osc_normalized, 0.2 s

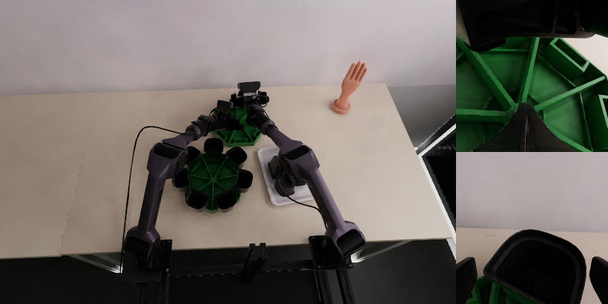R 652 -45 90, 89 7 -46, 8 -100 0, 99. L 547 -2 37, 52 -61 -60, -58 -77 28, 0. Camera -178 41 1010, 50 0 -86, -1 -100 -1

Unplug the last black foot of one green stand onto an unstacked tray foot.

[-0.001, 0.000, -0.005, 0.006, -0.006, -0.006, -0.73, -0.020, 0.011, -0.020, 0.017, 0.031, 0.002, 1.00]
